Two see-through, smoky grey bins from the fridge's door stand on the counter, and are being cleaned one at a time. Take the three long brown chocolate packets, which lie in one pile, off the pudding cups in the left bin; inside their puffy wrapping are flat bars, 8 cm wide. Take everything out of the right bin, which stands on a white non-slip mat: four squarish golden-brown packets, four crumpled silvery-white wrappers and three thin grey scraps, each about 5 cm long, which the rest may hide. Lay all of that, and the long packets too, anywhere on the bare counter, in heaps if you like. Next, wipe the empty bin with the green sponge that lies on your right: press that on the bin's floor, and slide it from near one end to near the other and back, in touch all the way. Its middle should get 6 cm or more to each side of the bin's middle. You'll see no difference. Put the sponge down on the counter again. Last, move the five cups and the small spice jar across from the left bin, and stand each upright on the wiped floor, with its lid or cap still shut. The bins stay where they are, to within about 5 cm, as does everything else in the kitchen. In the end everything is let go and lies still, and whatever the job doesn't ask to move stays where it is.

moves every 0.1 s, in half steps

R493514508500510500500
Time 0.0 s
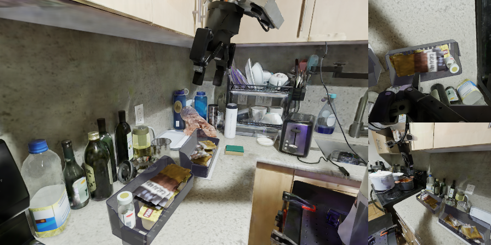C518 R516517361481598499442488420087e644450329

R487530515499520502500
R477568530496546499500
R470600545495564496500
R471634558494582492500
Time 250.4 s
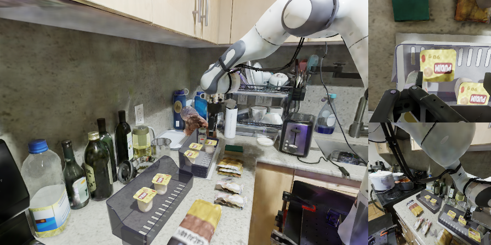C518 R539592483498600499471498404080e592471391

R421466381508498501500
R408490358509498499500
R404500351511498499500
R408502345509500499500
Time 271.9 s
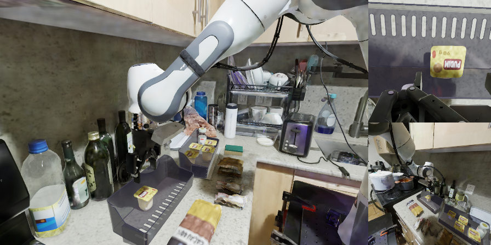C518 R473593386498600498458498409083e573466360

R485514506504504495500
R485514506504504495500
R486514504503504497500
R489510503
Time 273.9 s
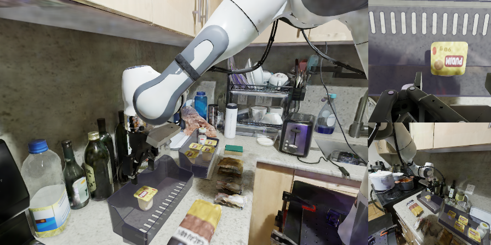C518 R471594386500600500456500410083e570469360

hold
hold
hold
hold
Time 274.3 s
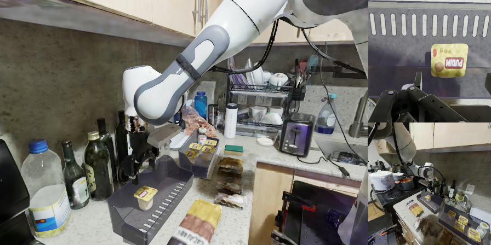C518 R471594386501600500456500410083e570469360

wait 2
R489518503501500503500
R480536502502500507500
R475562505503500509500
R471584505503500509500
R477592507502500507500
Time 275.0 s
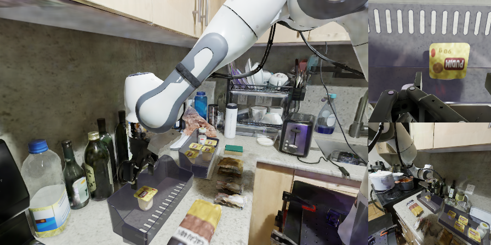C518 R470600386498600500456499410083e569470361

R479590506
R485574506502500501500
R488558504
R492538506501500498500
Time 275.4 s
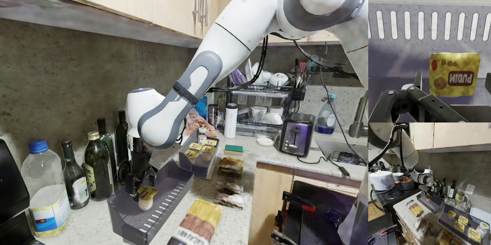C518 R471609385498600500456499410083e565475362

R494526504501500496500
R492516506501500496460
R492510506501500496460
R492508504501500496460
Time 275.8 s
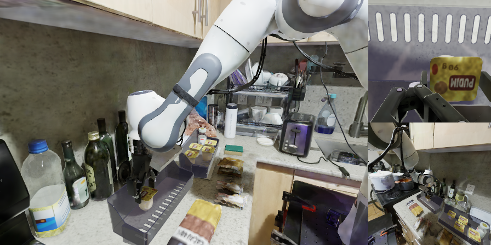C518 R471611385499600500456499410065e564475362

R494508504499502496460
R492508504501502496460
R492508506501502496460
R492508506501502498460
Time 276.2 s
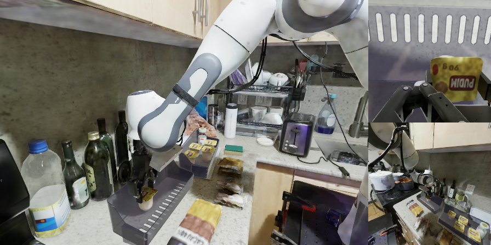C518 R471611385499600500456500410059e564475362

R492508506501502498460
R492508506
R492510504
R492510504
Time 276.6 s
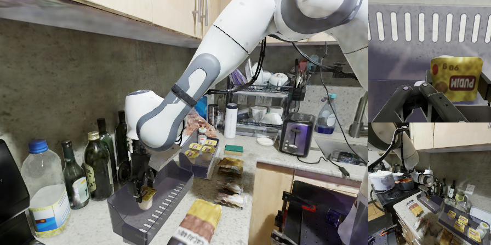C518 R471611386500600500456500410059e564476362

R495510503
R497510501
R500510500
R503508499
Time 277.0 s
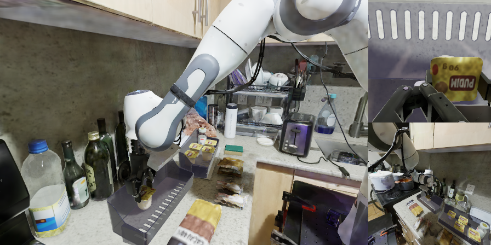C518 R470611386500600500456500410059e564476362

R503508499
R505490497
R509472497499500497490
R520426492
R530384487
R541344484499500497490
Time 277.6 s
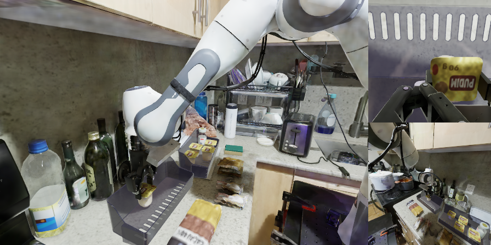C518 R471606386502600500455501410059e566474361

R553320480
R575342502
R592376522499498504490
R612422562
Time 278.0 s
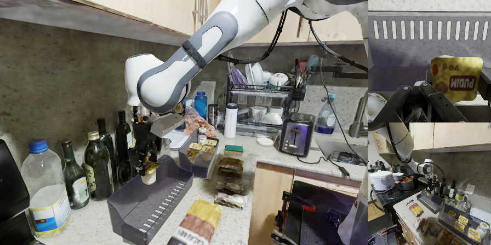C518 R476586389502600501454502411059e576464359

R624454596499496508490
R635472616498494508490
R635478620499492510490
R635478614497490509490
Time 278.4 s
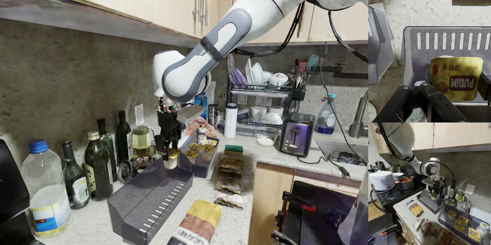C518 R494584409503600502454503411059e585459362

R633478607497486509490
R631478602497482509490
R629480599497478509490
R616482589497478509490
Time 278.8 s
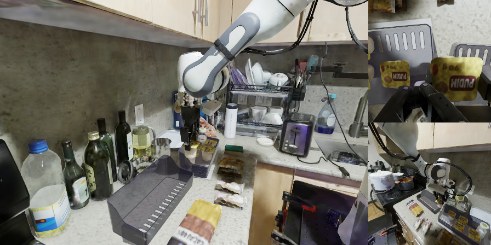C518 R513584428504600502460503408059e592456366

R605484579497478509490
R577488565497484509490
R557492559497488509490
R532508550501490511490
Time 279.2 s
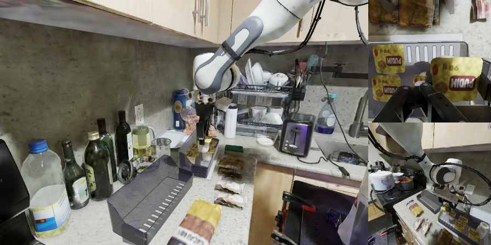C518 R526584441504600501465502406059e595456369

R512522546503492511490
R494540536504494514490
R483552526504494514490
R480560517504494514490
